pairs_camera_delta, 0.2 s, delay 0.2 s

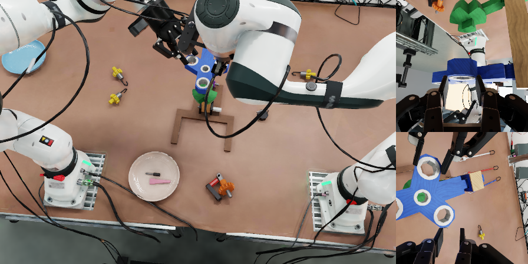R 82 -208 799, 14 -4 99, 39 -91 -10, 28. L -25 -220 853, 60 71 36, 62 -70 36, 42. Camera 1153, 1 -39 -92

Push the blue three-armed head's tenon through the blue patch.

R: position x=+0 y=+0 z=+0 grip=-1 | L: position x=+5 y=-22 z=+11 rotation rx=+0.5 ry=-0.9 rz=+1.2 grip=-41
